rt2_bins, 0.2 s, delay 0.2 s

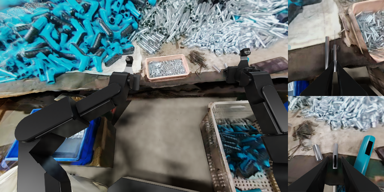R 724 -245 613, 76 17 -63, 20 -98 -2, 34. L 605 202 613, 53 -1 -85, 0 -100 1, 9. Camera 243 41 1149, 48 15 -86, 17 -98 -8

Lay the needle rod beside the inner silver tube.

0 128 127 128 129 128 126 255 128 128 128 130 128 128 194
